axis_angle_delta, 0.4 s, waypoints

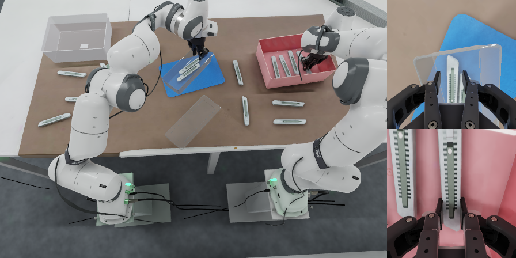R 555 -574 21, -1 0 -100, 19 -98 -1, 23. L 639 -13 46, -1 1 -100, -77 -64 0, 41. Camera -156 20 1026, 37 0 -93, -4 -100 -2

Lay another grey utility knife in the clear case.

right position: -0.1 0.0 8.7; rotation: -0.23 -0.96 -0.17 0.2; gripper: 0.0
left position: -1.0 2.0 6.6; rotation: -0.68 -0.12 -0.72 0.5
